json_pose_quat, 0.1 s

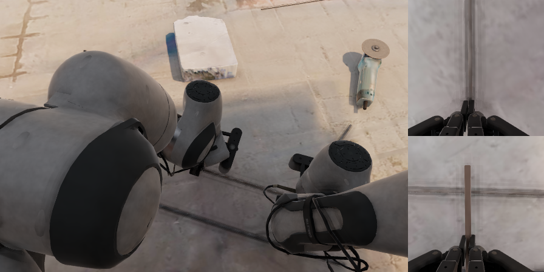R 360 -179 43, 0 2 -100, -24 -97 -2, 8. L 504 76 22, 0 1 -100, -96 27 1, 5. Camera 105 44 848, 52 3 -85, 6 -100 0
{"right": {"position": [0.360, -0.179, 0.043], "rotation": [0.008, -0.992, 0.123, 0.001], "gripper": 0.008}, "left": {"position": [0.504, 0.076, 0.022], "rotation": [0.003, -0.605, 0.796, 0.006], "gripper": 0.005}}

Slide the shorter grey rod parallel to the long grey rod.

{"right": {"position": [0.364, -0.175, 0.030], "rotation": [0.003, -0.992, 0.127, 0.002], "gripper": 0.000}, "left": {"position": [0.509, 0.074, 0.022], "rotation": [-0.005, -0.611, 0.791, 0.001], "gripper": 0.000}}
